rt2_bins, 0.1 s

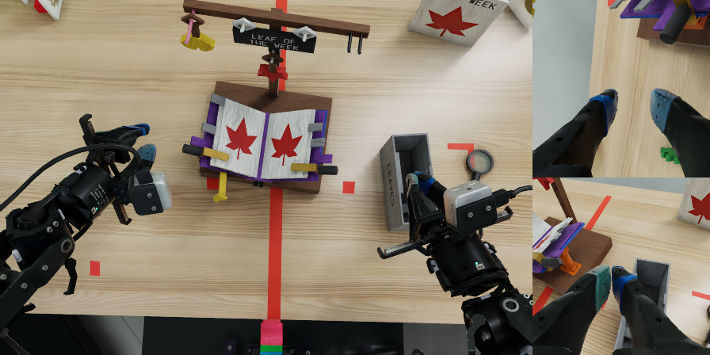R 276 -177 181, 87 32 -38, 32 -95 -7, 0. L 333 171 146, 74 -43 -52, -62 -13 -77, 27. Camera 132 7 822, 22 0 -98, 1 -100 0

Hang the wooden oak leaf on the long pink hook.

0 128 128 128 128 128 128 255 124 137 122 143 125 115 179
